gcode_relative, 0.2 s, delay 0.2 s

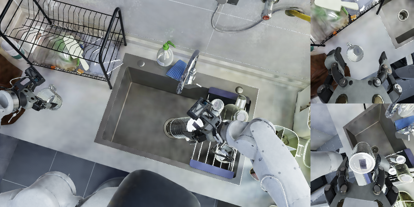R 401 -7 255, -6 68 -73, 95 -19 -25, 77. L 253 542 174, 57 -17 -81, -29 -96 -1, 101. Camera 185 19 1173, 23 13 -96, 49 -87 0

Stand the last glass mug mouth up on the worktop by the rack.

T1 G91 G1 X-19.0 Y18.3 Z26.2 A5.8 B3.4 C-4.7 S36.4
T2 G91 G1 X0.0 Y0.0 Z0.0 A0.0 B0.0 C0.0 S102.2
